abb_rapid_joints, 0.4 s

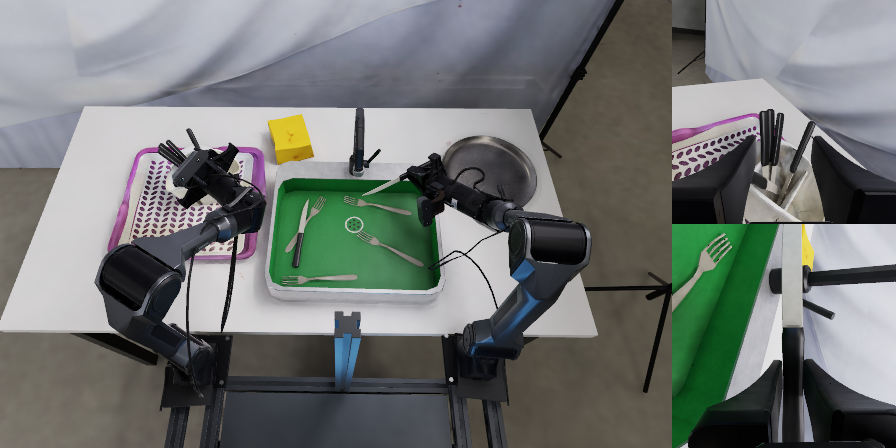R joints 1 101 -39 -64 -47 -53, 403 -196 145, 72 59 -38, 33 19 92, 16. L joints -34 92 -50 -93 -69 40, 380 306 244, 71 66 -25, 70 -66 27, 42. Camera -170 3 974, 47 -1 -88, -2 -100 0
T_ROB_R: MoveAbsJ [1.0,100.5,-38.9,-63.7,-47.3,-52.9], vmax, fine, tool0;
T_ROB_R: g_MoveTo 15.7;
T_ROB_L: MoveAbsJ [-34.2,92.2,-49.7,-93.1,-68.6,39.9], vmax, fine, tool0;
T_ROB_L: g_MoveTo 42.4;

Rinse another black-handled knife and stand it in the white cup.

T_ROB_R: MoveAbsJ [6.3,98.4,-35.6,-56.7,-45.4,-56.3], vmax, fine, tool0;
T_ROB_R: g_MoveTo 0.0;
T_ROB_L: MoveAbsJ [-33.4,88.9,-47.4,-88.6,-58.7,37.3], vmax, fine, tool0;
T_ROB_L: g_MoveTo 42.0;
